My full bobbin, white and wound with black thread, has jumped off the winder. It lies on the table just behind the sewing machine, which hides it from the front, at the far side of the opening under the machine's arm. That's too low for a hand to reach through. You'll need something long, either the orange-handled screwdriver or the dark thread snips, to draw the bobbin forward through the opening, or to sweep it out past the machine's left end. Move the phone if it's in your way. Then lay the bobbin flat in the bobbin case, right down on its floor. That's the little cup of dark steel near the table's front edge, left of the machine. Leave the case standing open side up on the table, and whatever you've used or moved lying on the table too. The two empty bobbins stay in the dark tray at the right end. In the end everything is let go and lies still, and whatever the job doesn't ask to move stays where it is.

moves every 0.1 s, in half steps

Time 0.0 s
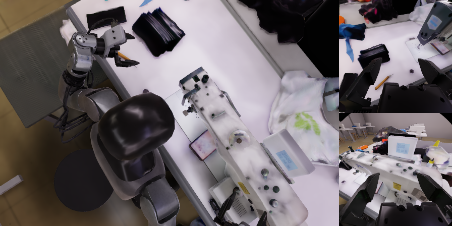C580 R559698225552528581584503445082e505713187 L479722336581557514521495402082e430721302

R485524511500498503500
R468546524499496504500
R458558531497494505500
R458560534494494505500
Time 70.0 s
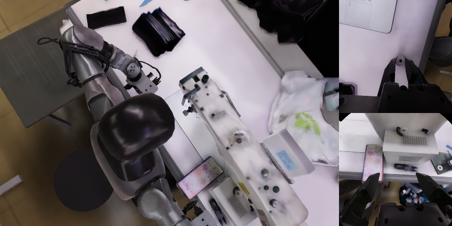C580 R536748212554574540560500420081e526674190 L484764314529591469430499429020e446685328

L503500502481500479500
L500500503481500479500
L500500503481500482500
L499500504483500483500
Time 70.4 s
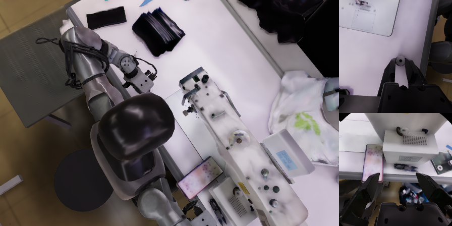C580 R536748212554574540560500420081e526674190 L484764314539582459429499430020e445686328

L499502504490500490500
L499502504496498495500
L499502504
hold
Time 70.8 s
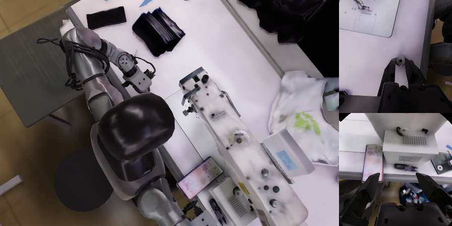C580 R536748212554574540560500420081e526674190 L484764314542580456428499430020e445687329

hold
hold
L497500500
L499498502
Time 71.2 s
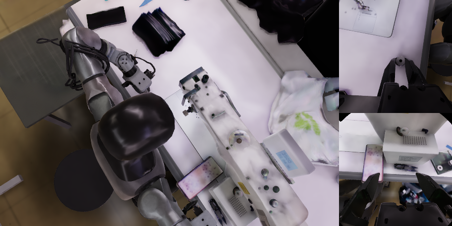C580 R536748212554574540560500420081e526674190 L484764314542579456429499430020e445687329

L499498502499498502514
L499498502499500502512
L499496502500500500507
L502492501
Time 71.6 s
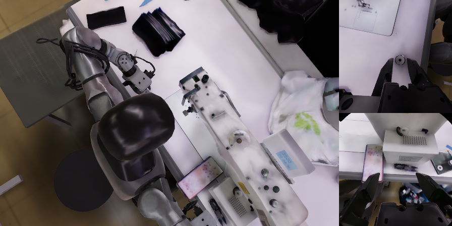C580 R536748212554574540560500420081e526674190 L484765315542580457429499429030e445687328

L502480501
L503470500
L503466500
L506466499
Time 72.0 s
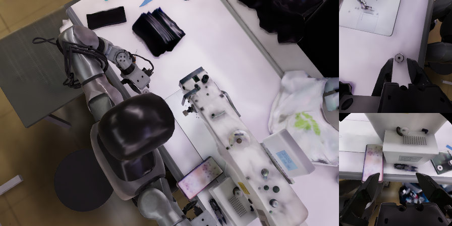C580 R536748212554574540560500420081e526674190 L483761315541581457430498429030e444683327

L504464501
L503462502
L503460502
L503460502
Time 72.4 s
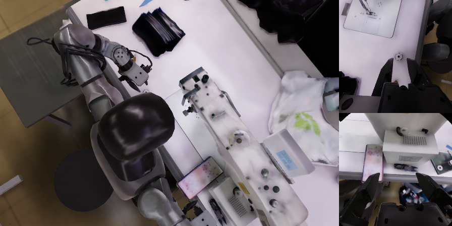C580 R536748212554574540560500420081e526674190 L482755316541581457430498429030e443679326

L503462502
L504468501
L507480497
L508490499
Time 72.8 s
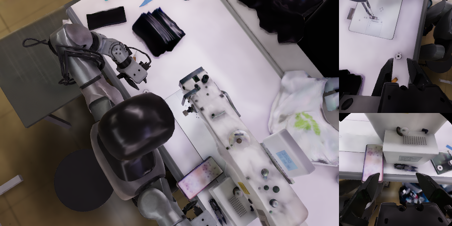C580 R536748212554574540560500420081e526674190 L481751317541580457430498429030e443675324

L508494499
L507494500
L507494500
L507494500
L504496501
hold
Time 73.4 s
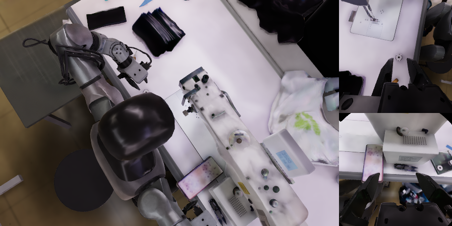C580 R536748212554574540560500420081e526674190 L482751317542579456429499429030e443675324

hold
hold
hold
hold
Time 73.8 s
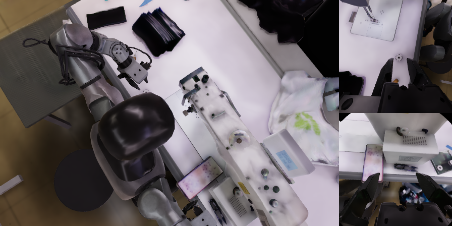C580 R536748212554574540560500420081e526674190 L482751316542579456429499429030e443675324

hold
hold
hold
hold
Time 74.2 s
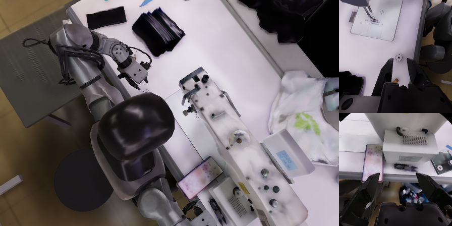C580 R536748212554574540560500420081e526674190 L482751316542579456429499429030e443675324

hold
hold
hold
hold
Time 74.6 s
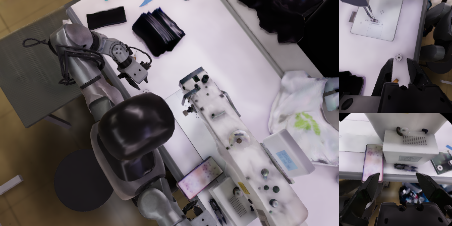C580 R536748212554574540560500420081e526674190 L482751317542579456429499429030e443675324

done
